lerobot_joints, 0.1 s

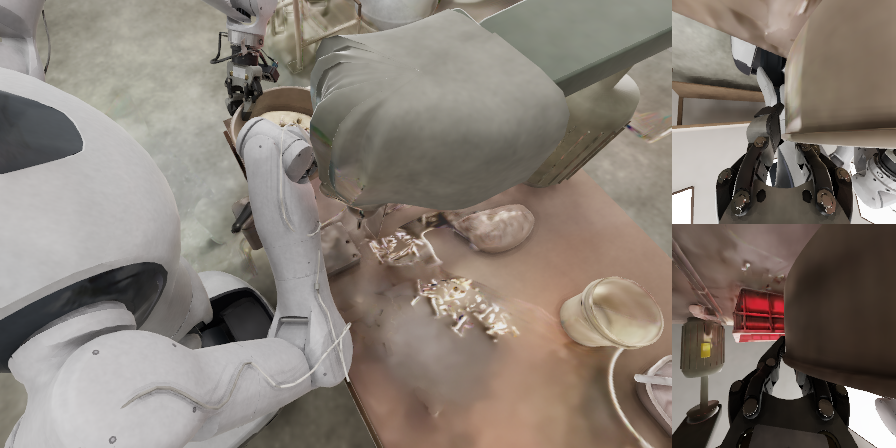R joints -45 -81 33 -108 105 -44 -83, 438 63 151, 60 29 -74, -36 93 7, 7. L joints 143 54 -110 -82 -80 23 -72, 333 268 139, -48 -38 -79, 50 -86 11, 6. Camera 175 -337 771, 25 35 -90, 82 -58 0
{"right_j1.pos": -45.4, "right_j2.pos": -80.5, "right_j3.pos": 33.3, "right_j4.pos": -107.6, "right_j5.pos": 105.0, "right_j6.pos": -43.7, "right_j7.pos": -82.7, "right_grip.pos": 5, "left_j1.pos": 143.5, "left_j2.pos": 54.1, "left_j3.pos": -109.9, "left_j4.pos": -81.7, "left_j5.pos": -80.2, "left_j6.pos": 23.4, "left_j7.pos": -72.5, "left_grip.pos": 5}

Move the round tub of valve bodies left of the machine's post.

{"right_j1.pos": -45.4, "right_j2.pos": -81.7, "right_j3.pos": 34.9, "right_j4.pos": -105.0, "right_j5.pos": 106.6, "right_j6.pos": -42.3, "right_j7.pos": -79.0, "right_grip.pos": 0, "left_j1.pos": 147.0, "left_j2.pos": 56.5, "left_j3.pos": -111.6, "left_j4.pos": -76.3, "left_j5.pos": -80.9, "left_j6.pos": 22.4, "left_j7.pos": -74.9, "left_grip.pos": 0}
